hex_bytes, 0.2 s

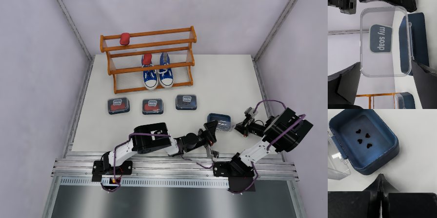R 382 941 386, -71 42 56, 67 16 73, 0. L 252 882 358, 92 4 40, -3 100 -4, 84. Camera 960, -1 88 47, 100 1 0

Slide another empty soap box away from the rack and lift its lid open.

800800800800800800FFF8097FF7FE7FE8087FF427
